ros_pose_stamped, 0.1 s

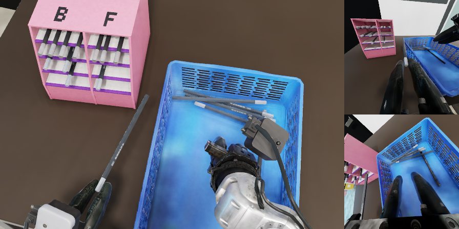R 347 -5 118, 71 20 -68, -5 -94 -33, 19. L 225 160 115, 98 -11 -18, -10 -99 9, 7. Camera 77 0 730, 43 14 -89, 30 -95 0
right_pose: {position: {x: 0.3468, y: -0.0050, z: 0.1180}, orientation: {x: -0.912, y: 0.086, z: -0.374, w: 0.146}}
right_gripper: {position: 0.0188}
left_pose: {position: {x: 0.2255, y: 0.1600, z: 0.1153}, orientation: {x: 0.767, y: -0.008, z: 0.638, w: 0.066}}
left_gripper: {position: 0.0069}

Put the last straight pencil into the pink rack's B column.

right_pose: {position: {x: 0.3522, y: -0.0232, z: 0.0934}, orientation: {x: -0.925, y: 0.028, z: -0.375, w: 0.059}}
right_gripper: {position: 0.0189}
left_pose: {position: {x: 0.2080, y: 0.1987, z: 0.1125}, orientation: {x: 0.768, y: 0.010, z: 0.640, w: 0.027}}
left_gripper: {position: 0.0000}
